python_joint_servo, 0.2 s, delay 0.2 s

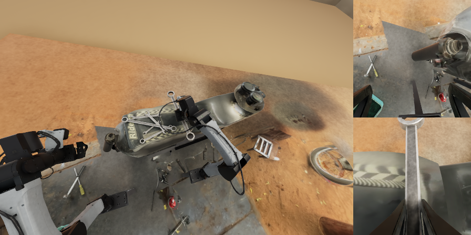R joints 22 88 94 -59 12 13, 379 -195 31, 62 3 -78, 8 -100 3, 20. L joints 12 76 98 -85 7 12, 270 349 59, 46 -2 -89, -2 -100 1, 98. Camera 58 -3 643, 41 -23 -88, -26 -96 13
right.servo_j([0.385, 1.542, 1.648, -1.030, 0.204, 0.222])
right.gripper.move(0.020)
left.servo_j([0.215, 1.333, 1.704, -1.479, 0.117, 0.207])
left.gripper.move(0.098)

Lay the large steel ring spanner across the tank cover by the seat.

right.servo_j([0.386, 1.531, 1.580, -0.971, 0.178, 0.220])
right.gripper.move(0.000)
